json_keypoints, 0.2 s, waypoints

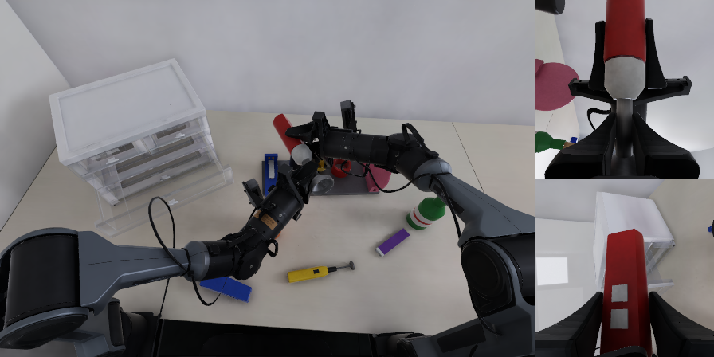R 395 -40 255, 35 89 -31, -5 -31 -95, 43. L 301 -73 270, 81 -58 5, 8 21 97, 15. Camera 3 -2 709, 53 3 -85, 7 -100 1
{"right": {"points": [353.2, -146.6, 291.8, 396.5, -30.5, 285.0, 393.4, -50.1, 224.9]}, "left": {"points": [203.7, -3.7, 263.2, 302.8, -69.6, 286.6, 299.9, -76.9, 252.8]}}

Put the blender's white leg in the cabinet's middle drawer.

{"right": {"points": [351.6, -147.7, 289.4, 391.7, -36.7, 265.1, 390.7, -42.4, 246.0]}, "left": {"points": [202.4, -2.8, 264.0, 300.4, -70.0, 283.2, 299.2, -74.4, 263.8]}}
